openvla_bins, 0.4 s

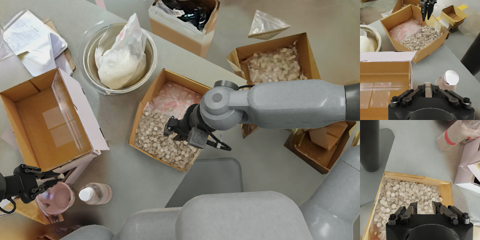R -30 49 1058, -39 25 89, -89 -36 -29, 32. L -318 151 943, 52 -1 85, 40 89 -23, 13. Camera 1228, 0 -20 -98

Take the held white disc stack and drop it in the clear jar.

154 130 163 117 180 145 92 91 163 150 114 80 108 0
